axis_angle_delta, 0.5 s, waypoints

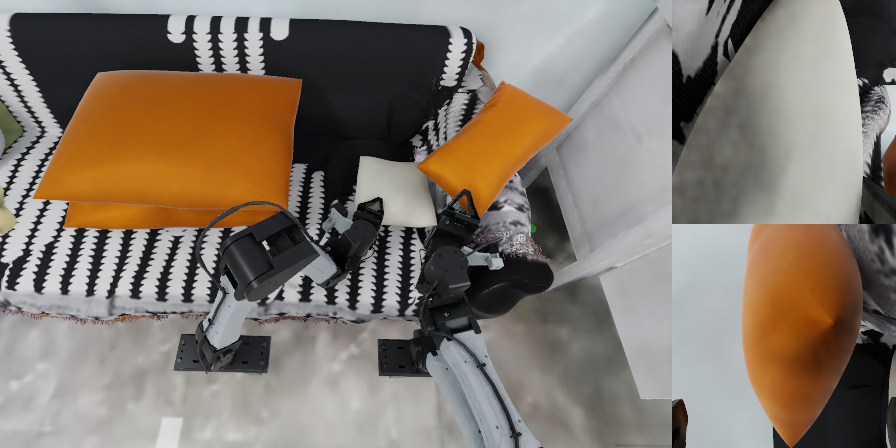R 264 -267 237, 92 -38 0, 0 0 -100, 98. L 352 -122 61, 86 -42 -29, 28 -8 96, 69. Camera -93 -15 849, 46 -1 -89, 2 -100 2

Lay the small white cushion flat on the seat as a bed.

right position: 0.0 0.0 0.0; rotation: 0.46 -0.89 0.01 0.3; gripper: 9.8
left position: 0.0 0.1 -0.1; rotation: 0.90 0.29 -0.32 0.8; gripper: 9.8
